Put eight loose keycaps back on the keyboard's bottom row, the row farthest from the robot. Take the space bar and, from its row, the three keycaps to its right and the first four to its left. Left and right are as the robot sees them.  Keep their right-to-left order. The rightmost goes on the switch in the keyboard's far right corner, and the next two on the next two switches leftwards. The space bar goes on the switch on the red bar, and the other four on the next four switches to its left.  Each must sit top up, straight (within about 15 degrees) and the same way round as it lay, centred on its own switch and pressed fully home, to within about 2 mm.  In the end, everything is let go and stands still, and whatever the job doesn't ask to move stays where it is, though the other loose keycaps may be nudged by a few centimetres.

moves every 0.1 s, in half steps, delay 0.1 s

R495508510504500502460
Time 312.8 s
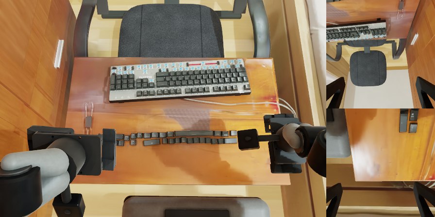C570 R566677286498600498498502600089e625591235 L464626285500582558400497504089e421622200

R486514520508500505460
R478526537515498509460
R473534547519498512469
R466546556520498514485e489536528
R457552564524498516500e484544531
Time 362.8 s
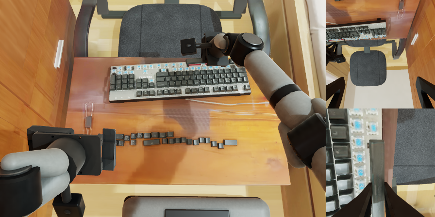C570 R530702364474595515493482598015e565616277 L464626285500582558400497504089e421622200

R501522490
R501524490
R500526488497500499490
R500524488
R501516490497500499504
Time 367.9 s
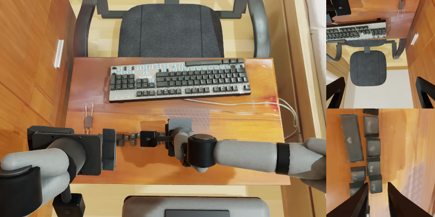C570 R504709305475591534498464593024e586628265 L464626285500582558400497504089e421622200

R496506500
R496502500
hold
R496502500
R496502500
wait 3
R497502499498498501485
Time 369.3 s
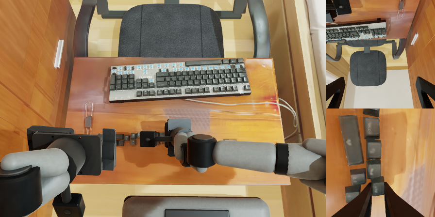C570 R503710306475590535497464593015e586628265 L464626285500582558400497504089e421622200

R508464509
R512448516
R511430533494498499500
R511420545492498498500
R514426573493498500500
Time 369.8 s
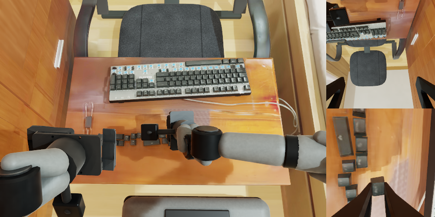C570 R505700310475591532496466594015e587621267 L464626285500582558400497504089e421622200

R513442586493498500500
R520474598492500498500
R517492604493498500500
R509498602492496502500
R511500601491496501500
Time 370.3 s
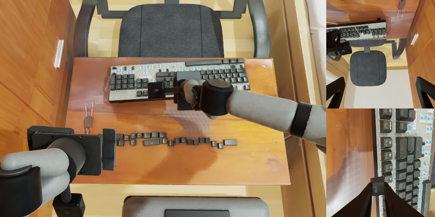C570 R509692332475593525495473596015e583610272 L464626285500582558400497504089e421622200

R509498602493496500500
R502496599493496500500
R497502584494496501500
R494510567494496501500
R488526533494498501500
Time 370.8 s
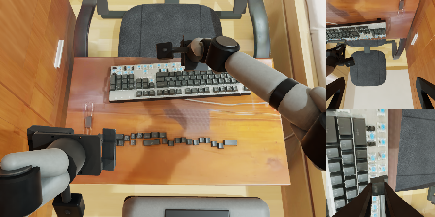C570 R514693359475595521494477597015e568610276 L464626285500582558400497504089e421622200

R482530509
R476526499495496503500
R482518497
R490516495
R491514494
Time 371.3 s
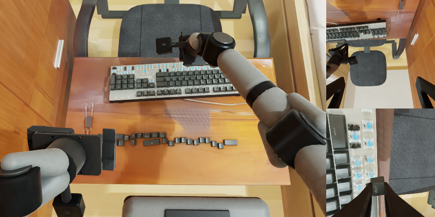C570 R513698364475595519494479597015e555612277 L464626285500582558400497504089e421622200

R493506497
R492498498
R487492498
R488490500
R488492500
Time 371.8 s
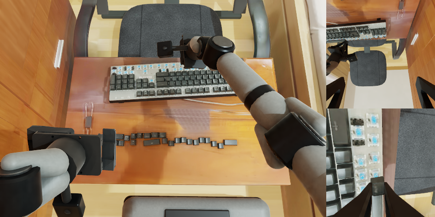C570 R514701363476595518494480598015e555615277 L464626285500582558400497504089e421622200

R489492502
R488492500
R490492499
R492494498
R493494500
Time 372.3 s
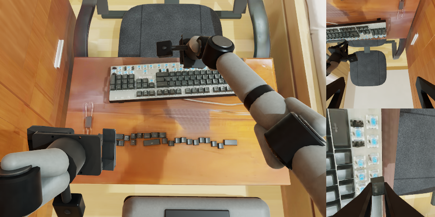C570 R514701363476595518493480598015e555615277 L464626285500582558400497504089e421622200

R494492501
R494494501
R494492501
R494492501
R494492501
R494494501
R494494501
R494492501
R493492500
R493492500
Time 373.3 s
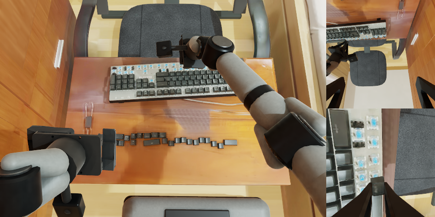C570 R514701363476595518493480598015e555615277 L464626285500582558400497504089e421622200

R494494501
R495492503
R494492501
R493494500
R496494500
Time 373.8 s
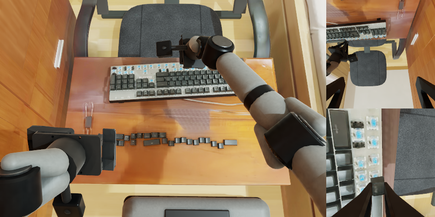C570 R514701363475595518493480598015e555615277 L464626285500582558400497504089e421622200

R491494501
R488496500
R488496500
R490498499
R491496501
R493498500
R492500498
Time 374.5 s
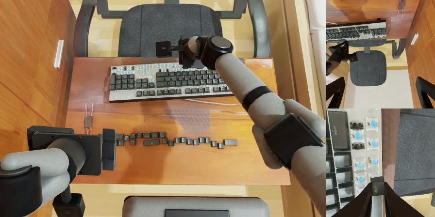C570 R513701363475595518493480598015e555616277 L464626285500582558400497504089e421622200

R492502498
R493504500
R494506499
R497504495
R497502495
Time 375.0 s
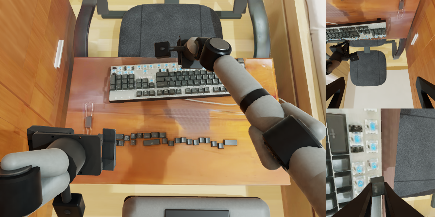C570 R512702363475595518493479598015e555618276 L464626285500582558400497504089e421622200

R497496499
R498496501
R498494501
R497496499
R497496499
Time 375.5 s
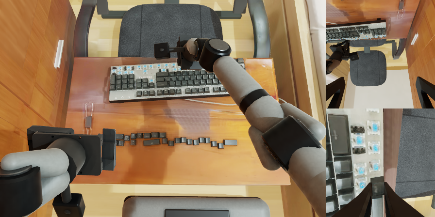C570 R512703363475595518493479598015e555618276 L464626285500582558400497504089e421622200

R498496501
R498496501
R498496501
R497496499
hold
R500496500
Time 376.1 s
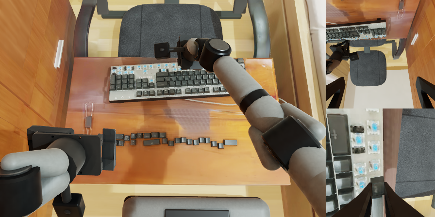C570 R512703363475595518493479598015e555618276 L464626285500582558400497504089e421622200

R498496501
R497496499
R497496499
R498496501
R497496499
hold
R500496500
R497496499
R497496499
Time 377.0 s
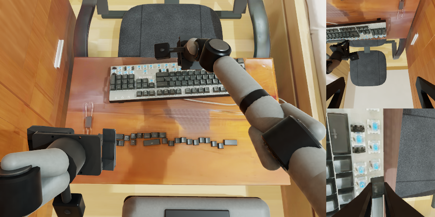C570 R512703363475595518493479598015e555618276 L464626285500582558400497504089e421622200

R497496499
R497496499
R497496499
R500500500
R500502500
R500510496
R500514493
R499520491
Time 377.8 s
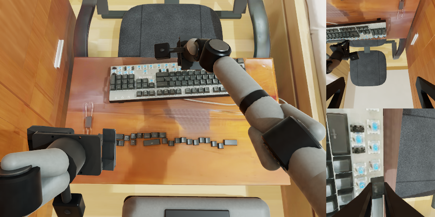C570 R512703363475595519493479598015e555619276 L464626285500582558400497504089e421622200

R500524488
R499516491
R498512492
R498512492
R500512493
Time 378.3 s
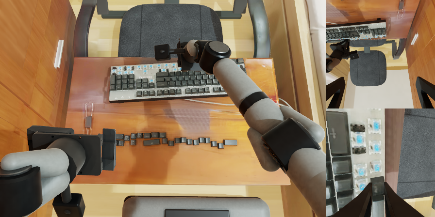C570 R512704363475595519493479597015e555620276 L464626285500582558400497504089e421622200

R500512493
R499512494
R499510494
R499512491
R499512494
R499510494
R499512491
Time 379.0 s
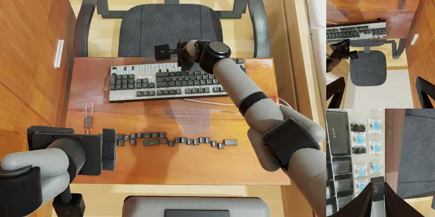C570 R512704363475595519493479597015e555620276 L464626285500582558400497504089e421622200

R499512494
R499512494
R499512491
R500512493
R499512494
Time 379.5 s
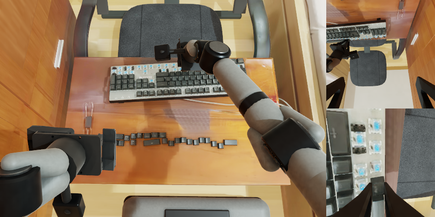C570 R512704363475595519492479597015e555620276 L464626285500582558400497504089e421622200

R501506497499500503514
R501500502498498501509
R499486503498500501505
R501482497
R498456501501500502500
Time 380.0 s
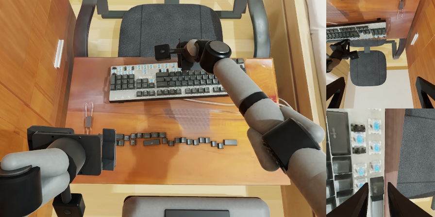C570 R511704362474595518491480597024e556619276 L464626285500582558400497504089e421622200

R506438506
R503440475508504502500
R495452442511504503500e616486490
R487474407507502503500e613500485
R497488408507504503500
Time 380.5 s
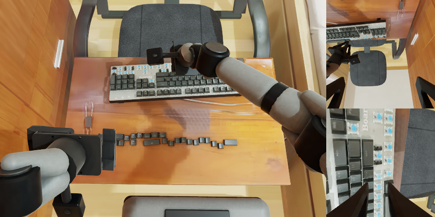C570 R506693352472593522491475596024e569612275 L464626285500582558400497504089e421622200

R495496404507504503500
R488492404507502503500
R478492399507500503500
R478492399507502503500
R480514402505502504500
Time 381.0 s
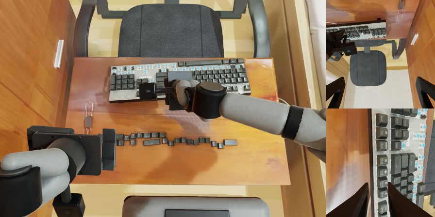C570 R502690328470591530493466594024e584615271 L464626285500582558400497504089e421622200

R480534407505502504500
R487552426
R488556442
R491542466
R491530477
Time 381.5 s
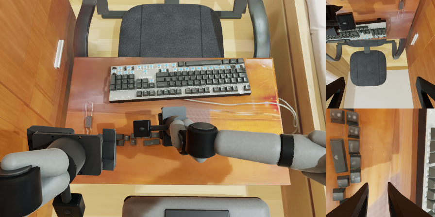C570 R498700309469589533495464593024e586625267 L464626285500582558400497504089e421622200

R497522488
R500516488
R499510491
R500508493
R501504497
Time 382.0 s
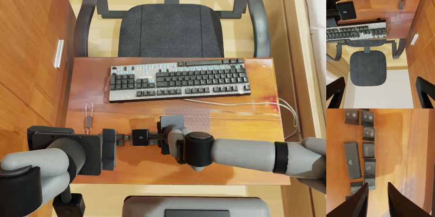C570 R497705305469589533495464593024e585628265 L464626285500582558400497504089e421622200

hold
hold
hold
R499502498
R500506496500502500500
R501510494
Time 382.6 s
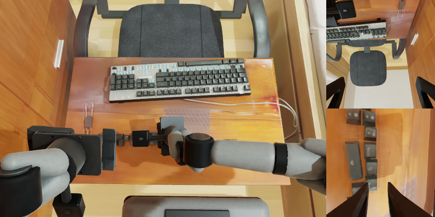C570 R497705305468589533495464593024e585629265 L464626285500582558400497504089e421622200

R501512494
R499512498
R497510499
R497508499
R499512498
